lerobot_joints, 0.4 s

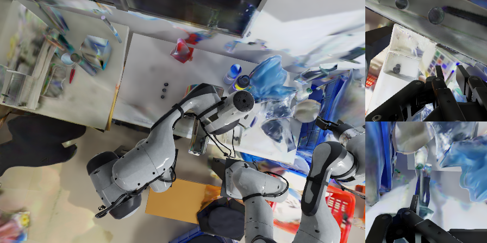R joints -10 -52 -26 -149 -7 126 -30, 341 -473 374, 49 0 -87, 0 100 1, 88. L joints -55 -30 10 -135 4 105 20, 288 -25 328, 0 0 -100, 94 35 0, 23. Camera 145 144 1326, 8 1 -100, 18 -98 0
{"right_j1.pos": -9.7, "right_j2.pos": -52.1, "right_j3.pos": -26.4, "right_j4.pos": -149.1, "right_j5.pos": -7.5, "right_j6.pos": 126.3, "right_j7.pos": -30.1, "right_grip.pos": 100, "left_j1.pos": -55.4, "left_j2.pos": -29.7, "left_j3.pos": 10.0, "left_j4.pos": -134.5, "left_j5.pos": 4.4, "left_j6.pos": 105.3, "left_j7.pos": 19.7, "left_grip.pos": 26}

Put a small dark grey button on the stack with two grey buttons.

{"right_j1.pos": -9.7, "right_j2.pos": -52.1, "right_j3.pos": -26.4, "right_j4.pos": -149.1, "right_j5.pos": -7.5, "right_j6.pos": 126.3, "right_j7.pos": -30.1, "right_grip.pos": 100, "left_j1.pos": -62.6, "left_j2.pos": -18.9, "left_j3.pos": 5.8, "left_j4.pos": -131.8, "left_j5.pos": 1.3, "left_j6.pos": 112.8, "left_j7.pos": 24.7, "left_grip.pos": 26}
